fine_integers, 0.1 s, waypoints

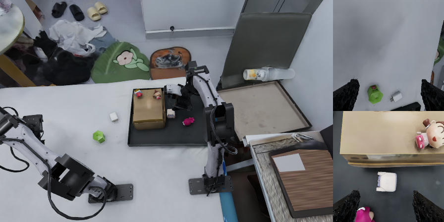R 380 -95 128, -2 54 -84, 100 -5 -5, 68. L 238 476 227, 40 18 -90, 91 4 42, 78. Camera -111 -38 959, 48 -2 -88, -8 -100 -2
37997,-9461,12823,-19405,-18235,-5158,6817,23771,47579,22678,19687,21268,6207,7809

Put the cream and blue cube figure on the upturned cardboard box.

38037,-8677,11298,-18432,-18334,-5664,6886,23741,47488,22711,19683,21260,6207,7794
